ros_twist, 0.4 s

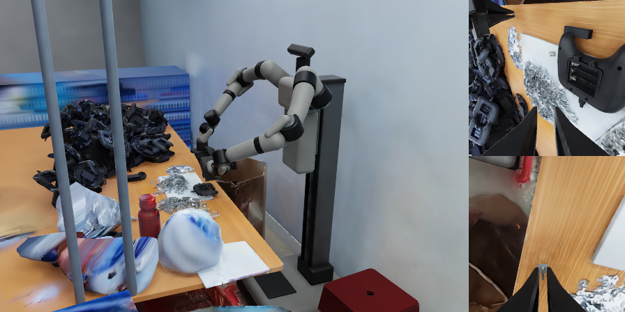R 357 -289 27, 0 0 -100, 97 26 0, 7. L 427 -2 111, 1 -83 -56, 0 56 -83, 15. Camera 933 1689 832, -33 -88 -34, -94 35 0

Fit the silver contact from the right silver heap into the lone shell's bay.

right_twist: {linear: {x: 0.040, y: 0.053, z: 0.061}, angular: {x: 0.53, y: 0.05, z: -0.13}}
right_gripper: {position: 0.002}
left_twist: {linear: {x: 0.007, y: -0.079, z: 0.028}, angular: {x: -0.01, y: 0.00, z: 0.00}}
left_gripper: {position: 0.016}
